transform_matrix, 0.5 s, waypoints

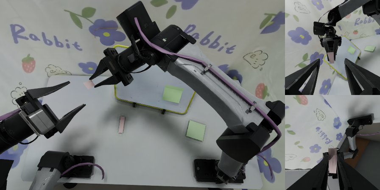R 239 138 340, -37 85 -38, -70 -52 -49, 18. L 179 176 377, 62 -78 -8, -69 -49 -54, 59. Camera 60 0 708, 36 2 -93, 3 -100 -1
right matrix: 0.615 -0.696 -0.371 0.239 -0.079 -0.522 0.849 0.138 -0.784 -0.493 -0.376 0.340; gripper: 0.018
left matrix: -0.379 -0.686 0.621 0.179 -0.385 -0.493 -0.780 0.176 0.841 -0.535 -0.077 0.377; gripper: 0.059

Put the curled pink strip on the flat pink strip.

right matrix: 0.623 -0.682 -0.384 0.238 -0.040 -0.518 0.855 0.139 -0.782 -0.517 -0.350 0.348; gripper: 0.012
left matrix: -0.370 -0.674 0.639 0.187 -0.387 -0.513 -0.766 0.177 0.844 -0.531 -0.071 0.376; gripper: 0.058
